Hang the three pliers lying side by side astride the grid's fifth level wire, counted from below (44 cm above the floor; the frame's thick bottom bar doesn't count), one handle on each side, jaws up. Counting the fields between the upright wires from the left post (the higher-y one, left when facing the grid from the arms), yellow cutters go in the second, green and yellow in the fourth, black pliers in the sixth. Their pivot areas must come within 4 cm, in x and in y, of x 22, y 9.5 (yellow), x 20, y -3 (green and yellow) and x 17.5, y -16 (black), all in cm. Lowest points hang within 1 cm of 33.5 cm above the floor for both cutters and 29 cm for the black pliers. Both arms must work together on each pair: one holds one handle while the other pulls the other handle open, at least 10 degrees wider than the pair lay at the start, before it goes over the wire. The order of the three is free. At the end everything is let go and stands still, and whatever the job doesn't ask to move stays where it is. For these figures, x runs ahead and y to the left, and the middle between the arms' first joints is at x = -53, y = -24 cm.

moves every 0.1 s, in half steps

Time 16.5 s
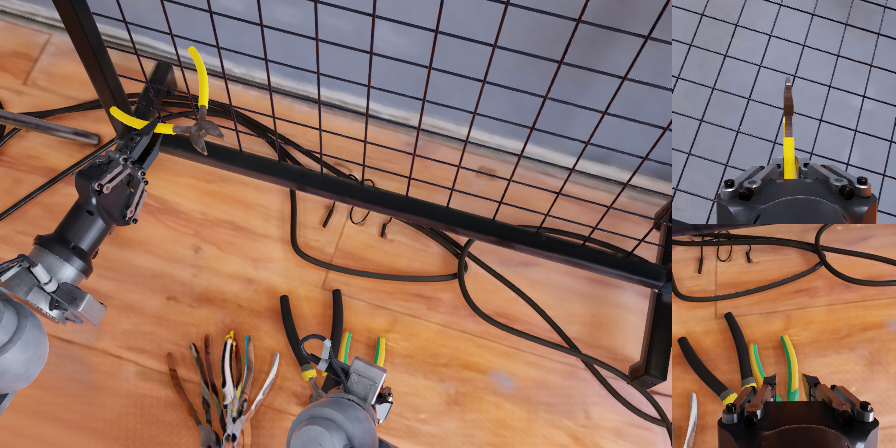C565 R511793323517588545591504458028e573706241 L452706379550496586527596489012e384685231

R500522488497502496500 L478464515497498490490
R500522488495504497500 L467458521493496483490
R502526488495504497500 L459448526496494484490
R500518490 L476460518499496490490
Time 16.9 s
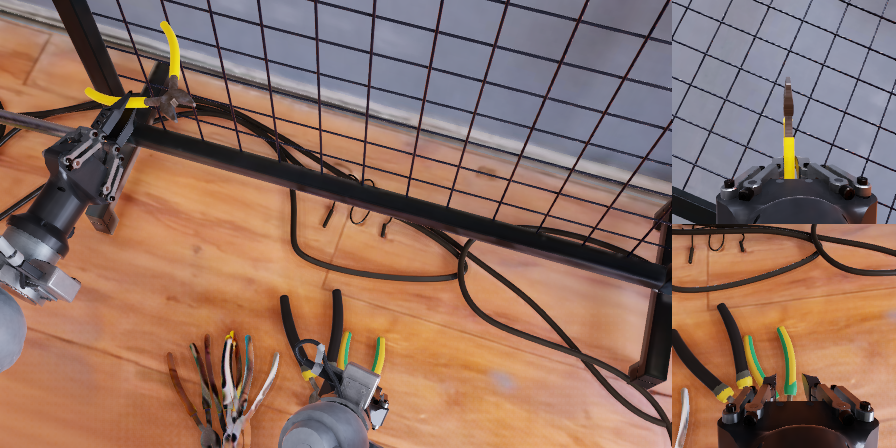C565 R511797321519588543590502456028e570707241 L445699383547495588537592485012e382683232

R503514491 L482468515499498490490
R499510494500502498500 L482472513497498490490
R499508496e498496512 L482472513499496492490
R499506496e502494514 L487476510499498494490
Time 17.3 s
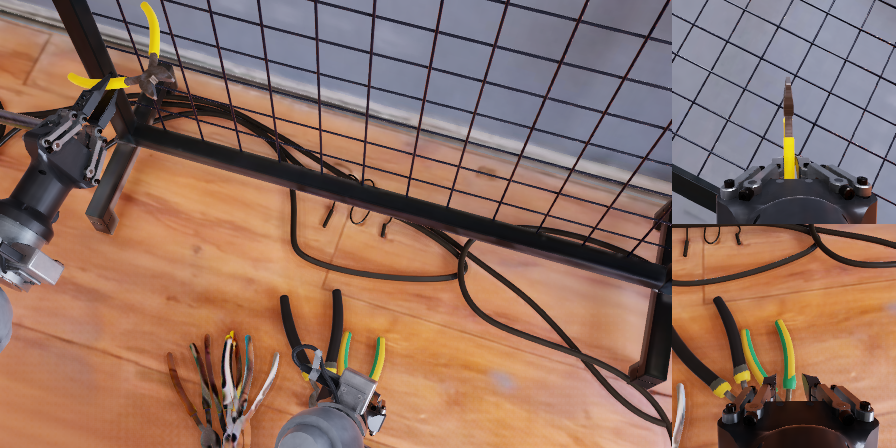C565 R510799320520588543590501456028e569707241 L441694386545494589543589484012e382683232

R504502499 L493482507499500494490
R508504497 L493482507
R506504497 L493484507499498496490
R506506497498502498500 L491486507
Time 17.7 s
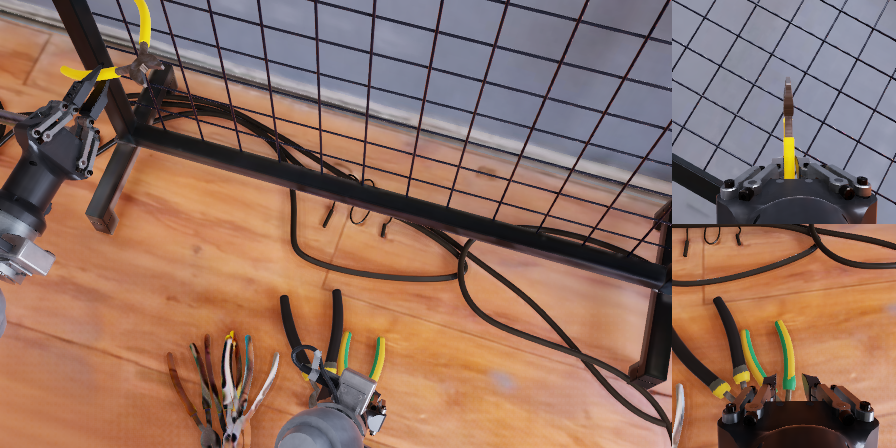C565 R511800320520588543590501456028e569706242 L439692388543494590546587484012e382682233

R504506497 L493484505499500496490
L495486505
Re504494512 L498490502
Re506494511 L500494500
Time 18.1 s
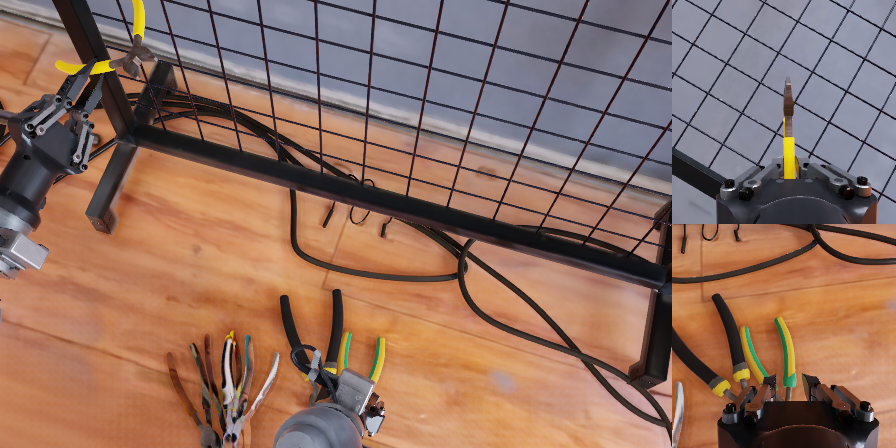C565 R510800319520589542589501455028e569706243 L438690388543493590547587484012e381682233

R506500501 L500496500
R506502497
R504500497
R504500497
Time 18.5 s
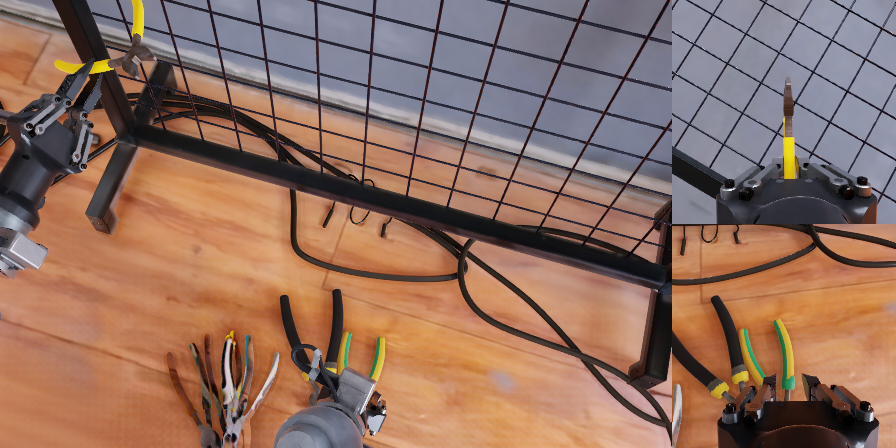C565 R511800320521588542589500455028e569706243 L438690388543493590547587484012e381682233

hold
hold
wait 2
L494508525
L487516548500498500490
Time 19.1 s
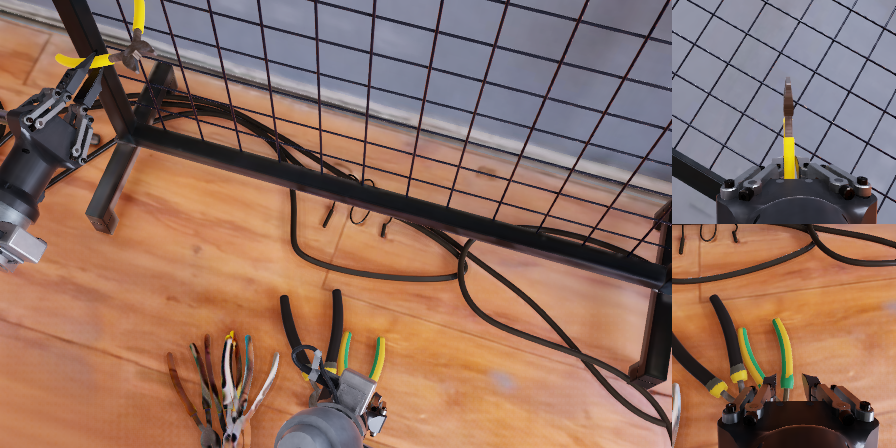C565 R511800319521588542589500455028e569706243 L438689391543493590547587484012e382683236

L477528564
L479536564500496498490
L483528545
L490530530494498485490
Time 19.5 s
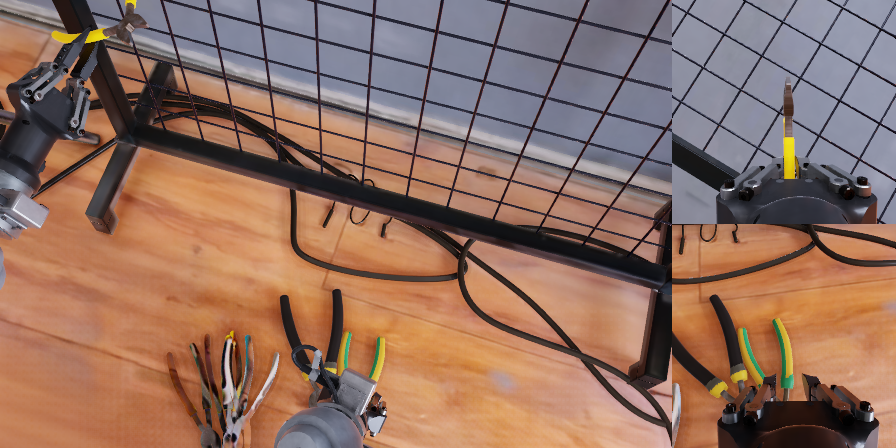C565 R511800319521588542589500455028e569706243 L434693402542491591550585485012e388687244

L496528529490500473490
L499532531487498468490
L498530529487498466490
L503526522485498466490
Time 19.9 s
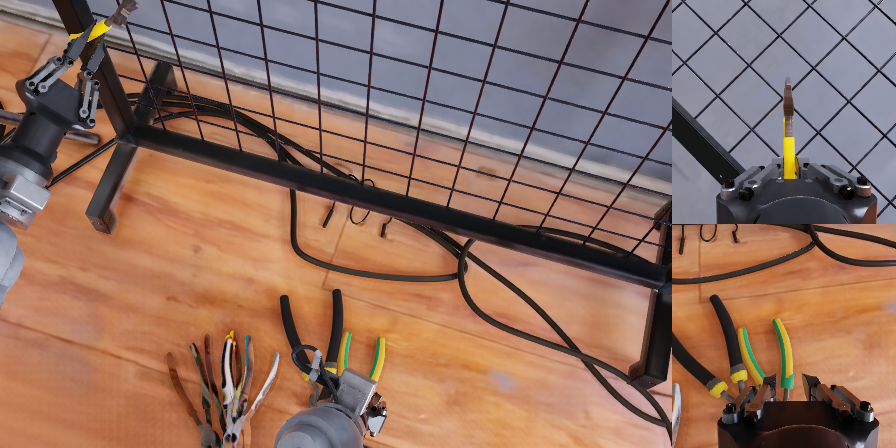C565 R511800319521588542589500455028e569706243 L435698407539490592569569478012e394691248

L505522517485498468490
L508518513485496468490
L508518511483496468490
L511516508483498468490
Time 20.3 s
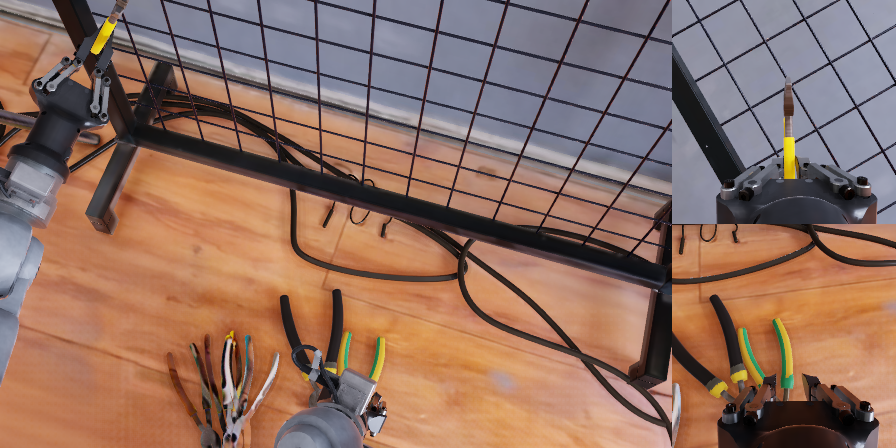C565 R511800319521588542589500455028e569706243 L436702410535492593582551473012e399694249

L513510508485498468490
L515508508483496468490
L517506507481498468490
L517504507481498468490
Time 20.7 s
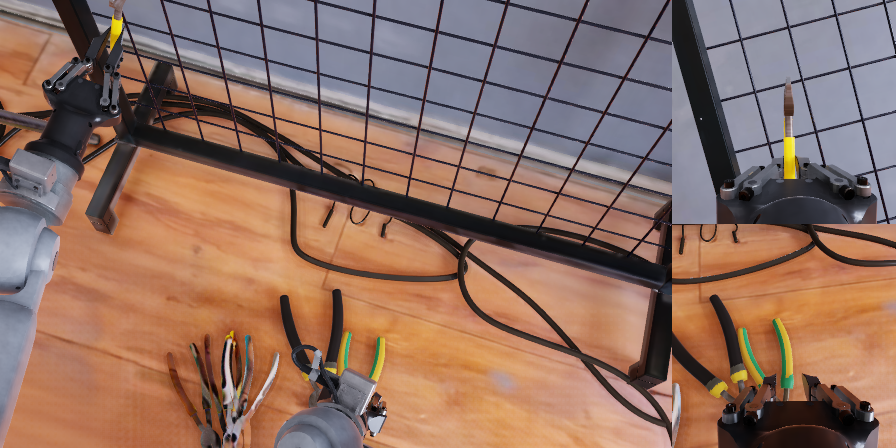C565 R511800319521588542589500455028e569706243 L438705412531498595593523470012e404698249

L515506508480498473490
L515502506481498481490
L513498506484498488490
L511498508481500493490
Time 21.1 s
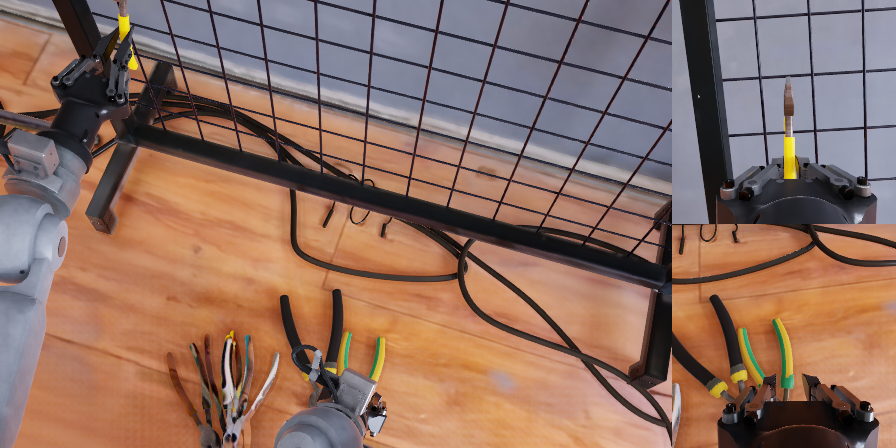C565 R511800319521588542589500455028e569706243 L440706413530506595595507470012e406699250

L511502508477500495490
L507498507482500501490
L505500505484500502490
L503506504481500505490
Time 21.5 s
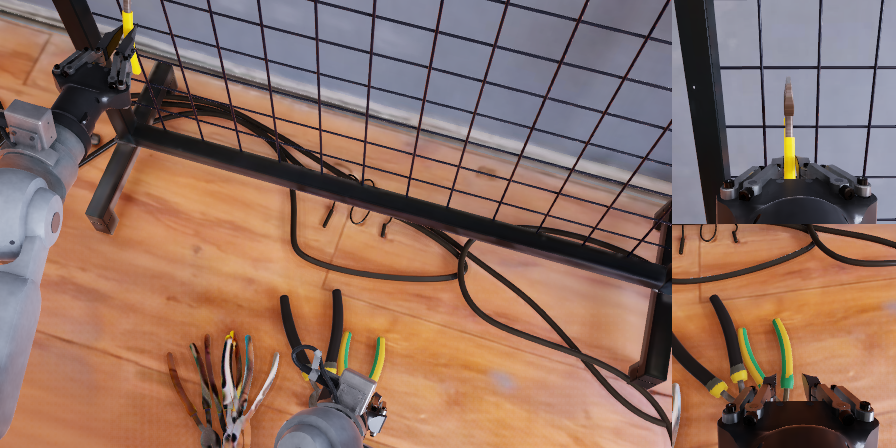C565 R511800319521588542589500455028e569706243 L441708414529523593595501470012e405697254

L507508503477500508490
L506504501479500507490
L506504499483502507490
L504504499490502503490
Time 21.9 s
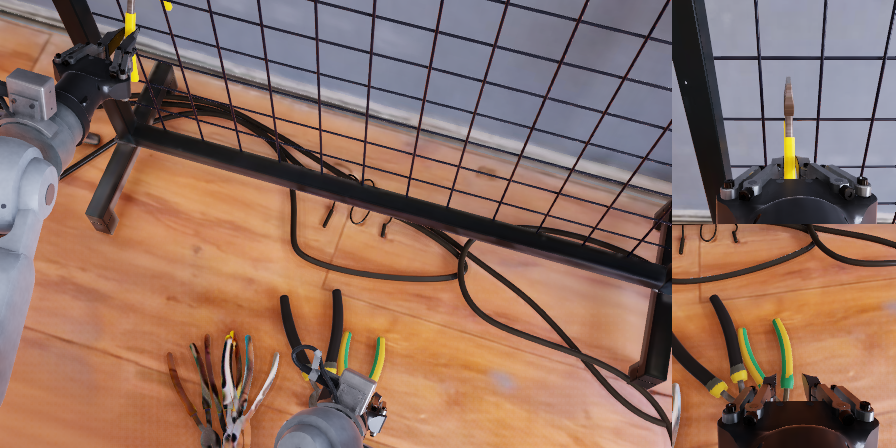C565 R511800319521588542589500455028e569706243 L441710414528537589595502470012e404695258

L504500501e491492505
L506504499e492494501
L504502499
hold
